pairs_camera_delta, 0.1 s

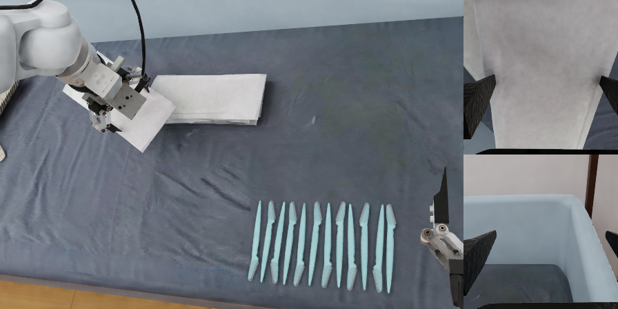R 254 13 476, 13 -91 39, 95 0 -31, 97. L -190 -84 990, 25 27 93, -56 82 -9, 90. Camera 858, -30 -44 -84

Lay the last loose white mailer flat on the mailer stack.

L: position x=+61 y=-21 z=-7 rotation rx=-1.6 ry=-2.8 rz=-10.5 grip=-12
